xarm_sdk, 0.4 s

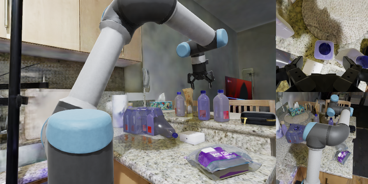R 753 145 312, 33 10 -94, 31 -95 1, 85. Camera -87 -286 271, 62 78 3, 78 -62 -3
arm.set_servo_cartesian([753.4, 144.6, 312.3, 179.6, -20.2, 18.2])
arm.set_gripper_position(849)

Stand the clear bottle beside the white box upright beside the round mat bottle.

arm.set_servo_cartesian([732.7, 140.5, 326.1, 179.5, -20.2, 18.2])
arm.set_gripper_position(850)
